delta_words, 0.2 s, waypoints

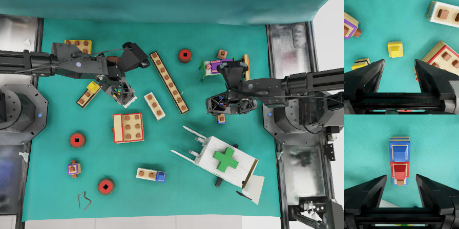R 217 771 159, 2 100 -2, 100 -2 8, 47. L -136 734 213, 4 100 3, 68 0 -73, 48. Camera 826, 5 98 18, 100 -5 0

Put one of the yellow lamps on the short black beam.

R open 1 L left 9 down 22 away 2 tipnear 1 ccw 3 tipleft 2 close 1
